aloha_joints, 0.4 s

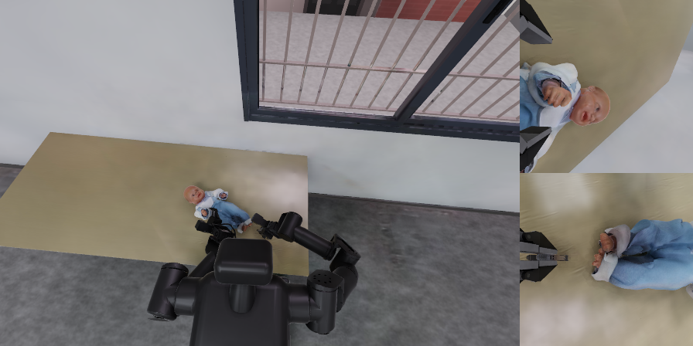R joints -31 -38 62 -118 -46 70 -2, 324 -43 74, 17 38 -91, 90 -43 -1, 9. L joints 11 17 -33 -102 41 -32 80, 373 283 124, 57 67 -48, 82 -40 41, 100. Camera 29 -44 1298, 48 3 -88, 6 -100 0
[0.188, 0.299, -0.572, -1.775, 0.720, -0.555, 1.394, 0.93, -0.540, -0.664, 1.089, -2.053, -0.811, 1.230, -0.043, 0.08]

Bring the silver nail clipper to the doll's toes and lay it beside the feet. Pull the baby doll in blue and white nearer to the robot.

[0.254, 0.261, -0.540, -1.909, 0.643, -0.458, 1.433, 0.94, -0.625, -0.675, 1.200, -2.047, -0.741, 1.182, 0.063, 0.00]
